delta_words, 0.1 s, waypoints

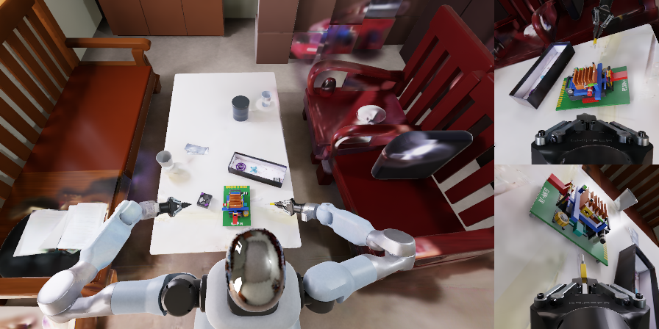R 179 1306 571, -75 53 40, -9 -68 73, 8. L -253 1172 506, 70 60 39, 16 40 -90, 0. Camera 1383, 2 85 53, 100 -2 0

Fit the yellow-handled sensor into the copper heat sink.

R left 33 up 8 near 5 tipaway 13 tipleft 2 close 8 L right 0 tipaway 0
